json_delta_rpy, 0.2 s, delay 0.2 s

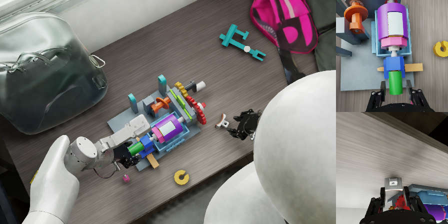R 254 -153 57, 45 24 -86, -48 88 0, 35. L 336 144 78, 2 -50 -86, -100 -5 1, 39. Camera 52 198 1220, 27 -16 -95, -51 -86 0

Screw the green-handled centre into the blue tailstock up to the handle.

{"right": {"grip": 0.50}, "left": {"grip": 0.50}}
